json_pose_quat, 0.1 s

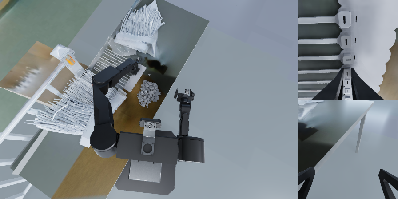R 446 -229 73, 93 1 -36, 1 -100 0, 99. L 569 184 18, 0 1 -100, -42 -91 0, 11. Camera -5 4 1212, 29 2 -96, 10 -99 1
{"right": {"position": [0.446, -0.229, 0.073], "rotation": [0.002, -0.824, -0.003, -0.566], "gripper": 0.099}, "left": {"position": [0.569, 0.184, 0.018], "rotation": [0.003, -0.977, 0.213, 0.003], "gripper": 0.011}}

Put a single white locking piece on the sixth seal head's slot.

{"left": {"position": [0.570, 0.184, 0.017], "rotation": [0.002, -0.977, 0.215, 0.003], "gripper": 0.010}}
